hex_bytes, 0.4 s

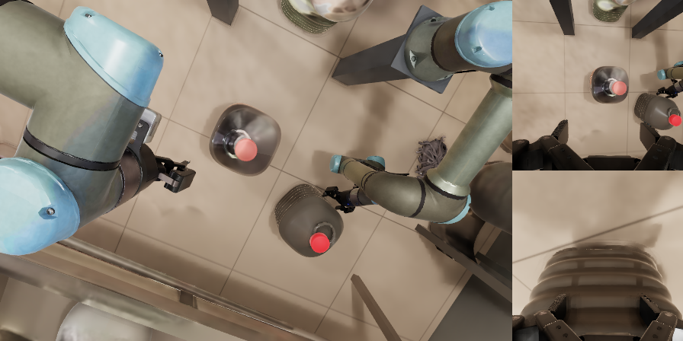R 410 1397 -477, -42 82 -38, 68 1 -73, 87. L -140 543 -96, 10 99 -5, 90 -12 -42, 87. Camera 1531, 4 97 -22, 100 -5 0

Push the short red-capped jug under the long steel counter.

9147C47E38138557CC000800800800800800800019
